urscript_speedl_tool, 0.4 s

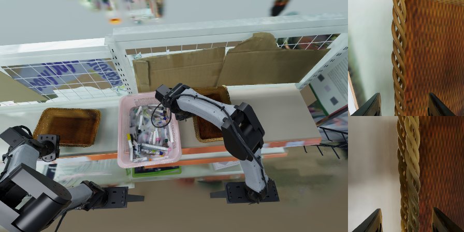R 68 713 363, 37 88 31, 90 -42 10, 46. L -531 725 215, -23 89 40, 4 -40 91, 45. Camera 790, -2 90 44, 100 2 0

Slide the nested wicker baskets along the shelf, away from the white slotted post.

speedl(in_tool([0.001, 0.001, 0.021, 0.00, 0.00, 0.00]), a=5) # right
rq_move(136) # right
speedl(in_tool([0.000, -0.001, -0.002, -0.01, -0.01, 0.00]), a=5) # left
rq_move(137) # left
